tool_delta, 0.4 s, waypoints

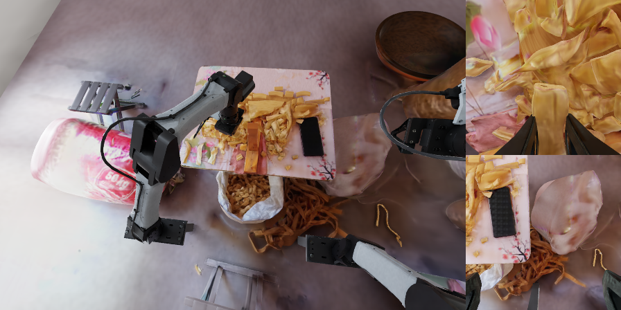R 382 408 176, 7 87 48, 99 -1 -12, 98. L -44 666 327, -2 100 -2, 45 3 89, 25. Camera 731, -5 94 33, 100 5 0

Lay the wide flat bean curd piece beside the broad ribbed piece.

R500500500 L506465499499501550496
